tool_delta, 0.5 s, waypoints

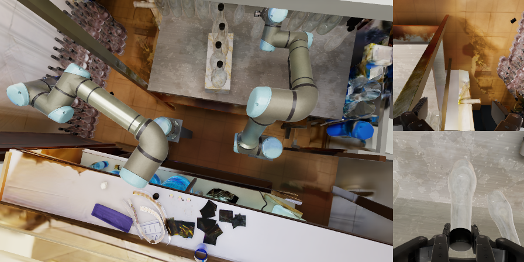R 285 1053 724, 3 82 57, -100 0 6, 30. L -648 854 311, 11 87 48, -98 0 22, 88. Camera 1282, -10 99 6, 100 10 0

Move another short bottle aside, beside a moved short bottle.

R548331463510500514470
